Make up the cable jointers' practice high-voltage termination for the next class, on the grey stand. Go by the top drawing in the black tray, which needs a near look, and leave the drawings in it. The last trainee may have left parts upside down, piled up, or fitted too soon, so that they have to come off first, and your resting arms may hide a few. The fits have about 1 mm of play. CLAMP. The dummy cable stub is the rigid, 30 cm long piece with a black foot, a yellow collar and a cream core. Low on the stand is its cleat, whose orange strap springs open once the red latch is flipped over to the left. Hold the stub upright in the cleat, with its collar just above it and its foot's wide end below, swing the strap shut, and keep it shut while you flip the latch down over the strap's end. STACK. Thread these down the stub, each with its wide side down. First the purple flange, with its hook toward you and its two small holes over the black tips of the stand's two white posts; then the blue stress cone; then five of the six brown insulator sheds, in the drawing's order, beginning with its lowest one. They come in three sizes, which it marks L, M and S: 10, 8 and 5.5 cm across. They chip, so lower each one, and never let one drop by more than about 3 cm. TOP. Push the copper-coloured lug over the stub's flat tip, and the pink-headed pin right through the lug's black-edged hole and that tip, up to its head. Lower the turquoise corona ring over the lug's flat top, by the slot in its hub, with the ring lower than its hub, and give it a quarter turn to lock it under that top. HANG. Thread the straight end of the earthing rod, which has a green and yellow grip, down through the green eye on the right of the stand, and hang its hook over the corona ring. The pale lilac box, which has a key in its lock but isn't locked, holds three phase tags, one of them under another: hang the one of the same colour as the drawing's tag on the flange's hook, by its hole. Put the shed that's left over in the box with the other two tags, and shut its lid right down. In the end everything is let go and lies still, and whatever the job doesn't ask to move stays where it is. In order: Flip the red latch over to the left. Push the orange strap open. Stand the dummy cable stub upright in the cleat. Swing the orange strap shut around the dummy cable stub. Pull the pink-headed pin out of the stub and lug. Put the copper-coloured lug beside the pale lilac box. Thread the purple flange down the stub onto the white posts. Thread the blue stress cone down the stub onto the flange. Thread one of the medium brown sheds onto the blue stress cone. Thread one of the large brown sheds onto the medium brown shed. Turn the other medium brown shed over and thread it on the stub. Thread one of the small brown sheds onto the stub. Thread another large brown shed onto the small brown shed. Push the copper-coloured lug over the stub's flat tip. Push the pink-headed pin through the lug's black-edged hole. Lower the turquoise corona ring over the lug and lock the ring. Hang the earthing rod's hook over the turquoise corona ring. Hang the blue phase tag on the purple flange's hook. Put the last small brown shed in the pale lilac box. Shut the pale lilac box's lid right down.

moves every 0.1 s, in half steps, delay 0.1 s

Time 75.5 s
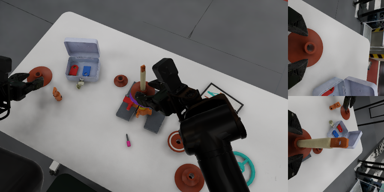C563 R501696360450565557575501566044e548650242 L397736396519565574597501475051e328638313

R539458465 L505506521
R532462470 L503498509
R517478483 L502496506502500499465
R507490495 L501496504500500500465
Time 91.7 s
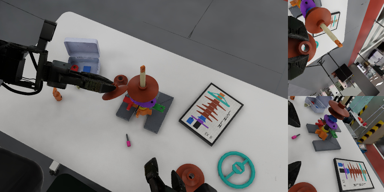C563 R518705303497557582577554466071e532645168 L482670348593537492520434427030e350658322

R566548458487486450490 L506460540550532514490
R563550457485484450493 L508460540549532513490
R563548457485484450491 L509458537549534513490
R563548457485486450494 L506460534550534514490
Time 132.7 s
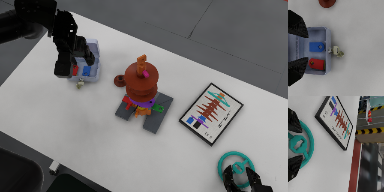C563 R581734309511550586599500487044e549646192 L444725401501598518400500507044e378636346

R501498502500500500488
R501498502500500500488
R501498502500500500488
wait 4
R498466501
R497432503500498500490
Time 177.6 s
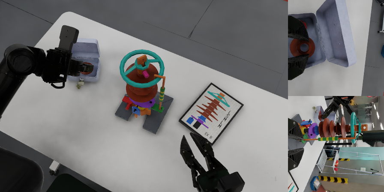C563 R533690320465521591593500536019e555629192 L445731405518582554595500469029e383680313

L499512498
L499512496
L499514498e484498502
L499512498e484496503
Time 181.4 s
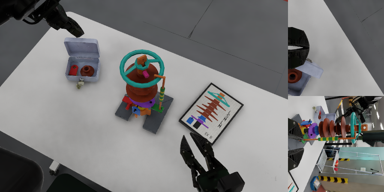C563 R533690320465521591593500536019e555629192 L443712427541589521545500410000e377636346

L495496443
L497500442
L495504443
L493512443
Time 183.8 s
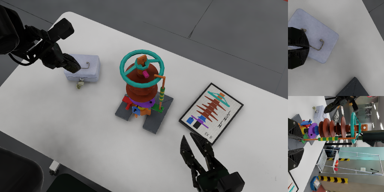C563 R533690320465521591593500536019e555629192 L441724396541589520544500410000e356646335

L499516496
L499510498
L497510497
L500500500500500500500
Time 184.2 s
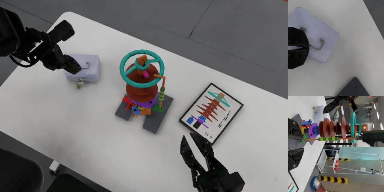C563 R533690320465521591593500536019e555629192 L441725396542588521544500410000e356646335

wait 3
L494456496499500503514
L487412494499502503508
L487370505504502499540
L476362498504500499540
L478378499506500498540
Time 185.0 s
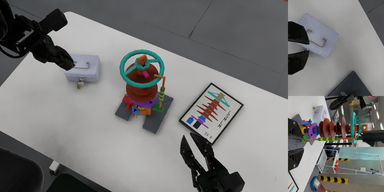C563 R533690320465521591593500536019e555629192 L436705392540590518543499410034e353640336

L482396502504500499540
L492442501502500499535
L502474506503500497523e492482501
L501496502502500499510e494488500
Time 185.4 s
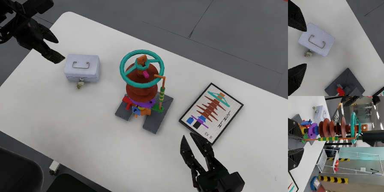C563 R533690320465521591593500536019e555629192 L434693392541589519543500410073e351634337

L498496505
L501496502
hold
hold
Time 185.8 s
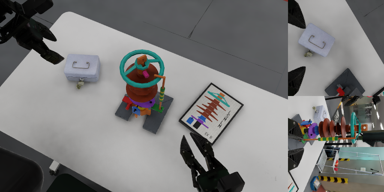C563 R533690320465521591593500536019e555628192 L434693393540589520544500410080e350633337

hold
R480470522478502493500
R462440543461502486500
R465420540481498490500
R467430539484498491491
R476464523478500491491
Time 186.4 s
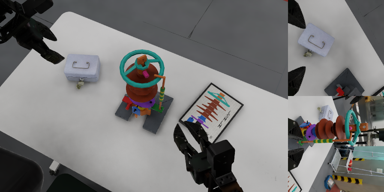C563 R528684326469542585594502534018e556621192 L434692393541589520543500410080e350633337

R468426543483498489493
R475452530480500490500
R467428545481498490500
R473448531480500490500
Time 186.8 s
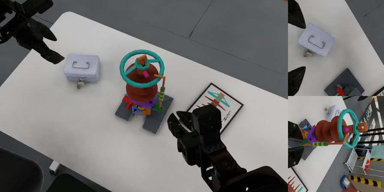C563 R523677331473560575595502533010e559624202 L434692393540589520543500410080e350633337

R464420549477500489500
R478446533480500492500
R461424552478496491500
R460436550456502484500
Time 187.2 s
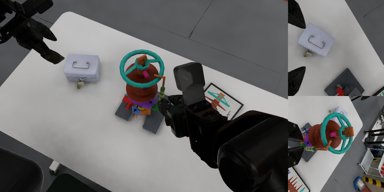C563 R517667337478575563595501532010e558625229 L434692393540589520543500410080e350633337

R441436567455498482490
R457464564452502479490
R470492547460504482495e397376619
R482498540471504485500e401408586
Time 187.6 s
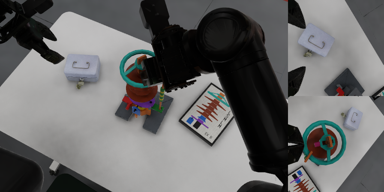C563 R506658347486593534595502532000e545605264 L434692393540589520543500410080e350633337

R500500519486502490500
R503498508496502495500
R504500501
R500502500
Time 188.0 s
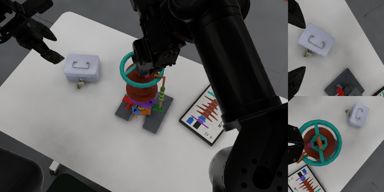C563 R505658351492596525595500530000e535595273 L434692393540589520543500410080e350633337

hold
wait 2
R521484469511504502514
R544466438524506507512
R571472414532508508540
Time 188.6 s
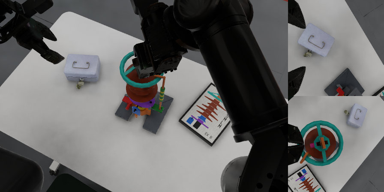C563 R507656347491595531596500528005e541596265 L434692393540589520543500410080e350633337

R567484407537506510540e603552311
R558498416533506510540e569550328
R544496432528504507540
R520500461514502504534
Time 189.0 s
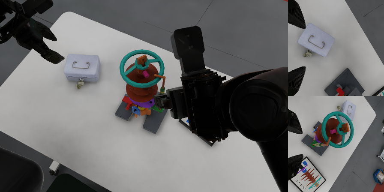C563 R521653331488584553597500523051e559603234 L434692393540589520543500410080e350633337

R506498487503502501522
R497498499500500500511
hold
hold
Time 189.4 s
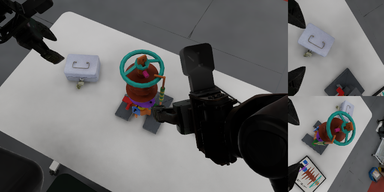C563 R522653327488582556598500522079e561606225 L434692393540589520543500410080e350633337

hold
hold
hold
hold
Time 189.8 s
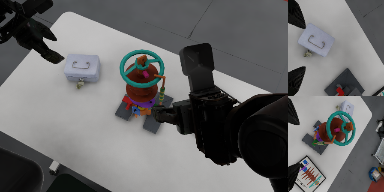C563 R522653327488582556598500522080e561606225 L434692393540589520543500410080e350633337

hold
hold
hold
hold
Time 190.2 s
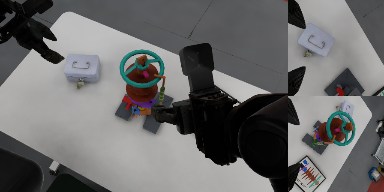C563 R522653327488582556598499522080e561606225 L434692393540589520543500410080e350633337

hold
hold
hold
hold
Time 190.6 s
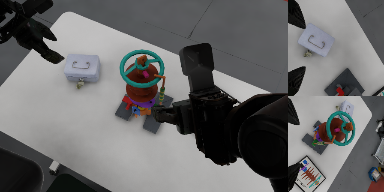C563 R522653327488582556598499522080e561606225 L434692393540589520543500410080e350633337

done
